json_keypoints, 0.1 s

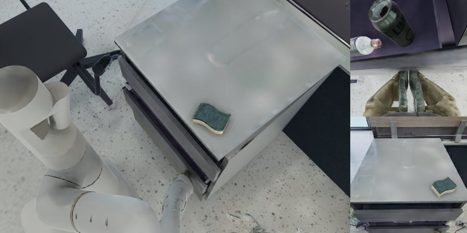R 328 -232 -394, 55 31 -77, -1 -92 -39, 0. Camera 72 -465 947, 26 33 -91, 78 -63 0
{"arm": {"points": [261.7, -269.4, -301.2, 328.0, -222.4, -390.0, 327.7, -240.8, -397.7]}}

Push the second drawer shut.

{"arm": {"points": [279.3, -269.5, -299.7, 346.0, -222.5, -388.2, 345.6, -240.9, -396.0]}}
